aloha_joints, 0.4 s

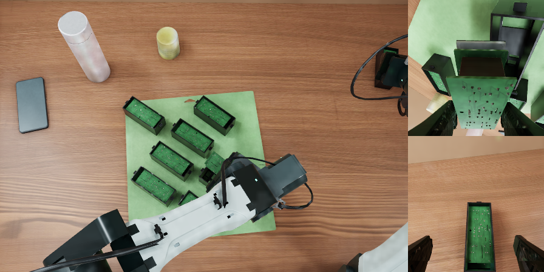R joints -21 114 70 8 -7 -7, 509 -434 110, 80 -18 -58, -22 -98 0, 75. L joints -61 100 68 -49 -30 68, 241 -5 110, 50 15 -85, -72 62 -31, 34. Camera 45 49 863, 35 -1 -94, -2 -100 1
[-1.066, 1.750, 1.181, -0.848, -0.517, 1.192, 0.36, -0.372, 1.990, 1.223, 0.146, -0.118, -0.122, 0.79]

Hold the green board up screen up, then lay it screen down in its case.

[-1.075, 1.769, 1.189, -0.868, -0.530, 1.177, 0.24, -0.384, 2.016, 1.200, 0.179, -0.119, -0.123, 0.80]
